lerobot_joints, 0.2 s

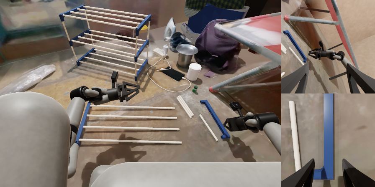R joints 7 44 7 -91 20 45 -25, 473 -433 76, 46 7 -88, 14 -99 0, 42. L joints -5 22 1 -91 49 61 -64, 531 72 291, 22 -97 6, -43 -4 90, 57. Torso joints 11. Base. Camera 65 60 747, 69 -1 -72, 0 -100 1
{"right_j1.pos": 7.4, "right_j2.pos": 43.8, "right_j3.pos": 6.7, "right_j4.pos": -90.6, "right_j5.pos": 19.7, "right_j6.pos": 44.6, "right_j7.pos": -24.9, "right_grip.pos": 46, "left_j1.pos": -5.3, "left_j2.pos": 21.7, "left_j3.pos": 0.6, "left_j4.pos": -90.8, "left_j5.pos": 49.0, "left_j6.pos": 61.2, "left_j7.pos": -64.2, "left_grip.pos": 63, "t1.pos": 11.1, "forward.pos": 0.0, "left.pos": 0.0, "turn_left.pos": 0.0}

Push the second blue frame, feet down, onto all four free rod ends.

{"right_j1.pos": 6.3, "right_j2.pos": 42.4, "right_j3.pos": 6.2, "right_j4.pos": -87.1, "right_j5.pos": 18.4, "right_j6.pos": 42.6, "right_j7.pos": -24.9, "right_grip.pos": 47, "left_j1.pos": -5.3, "left_j2.pos": 21.7, "left_j3.pos": 0.6, "left_j4.pos": -90.8, "left_j5.pos": 49.0, "left_j6.pos": 61.2, "left_j7.pos": -64.2, "left_grip.pos": 64, "t1.pos": 11.1, "forward.pos": 0.0, "left.pos": 0.0, "turn_left.pos": 0.0}
